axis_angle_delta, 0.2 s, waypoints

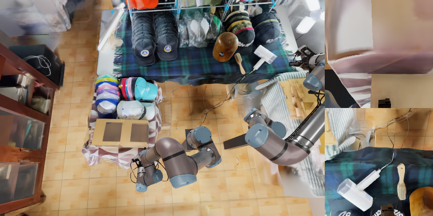R 375 -302 503, 48 0 -87, -2 100 -1, 0. L -52 652 49, 86 -4 -50, 4 100 -1, 0. Camera -180 516 1456, 31 -1 -95, -5 -100 0

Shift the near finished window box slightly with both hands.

right position: 6.1 2.7 1.0; rotation: 0.13 -0.19 0.97 11.2
left position: 0.0 -0.1 0.1; rotation: 0.01 0.03 1.00 0.7
